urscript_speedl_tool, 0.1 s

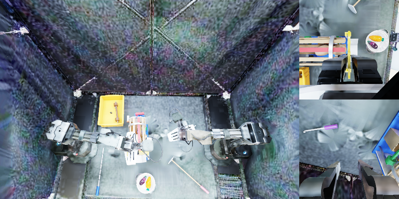R 153 995 276, -10 94 33, -94 1 -33, 30. L -74 928 161, 26 97 1, 5 0 -100, 5. Camera 1236, -1 89 45, 100 1 0

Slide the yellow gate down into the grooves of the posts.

speedl(in_tool([0.000, 0.000, 0.000, 0.00, 0.00, 0.00]), a=5) # right
rq_move(136) # right
speedl(in_tool([-0.003, -0.005, 0.010, 0.00, 0.00, 0.00]), a=5) # left
rq_move(255) # left
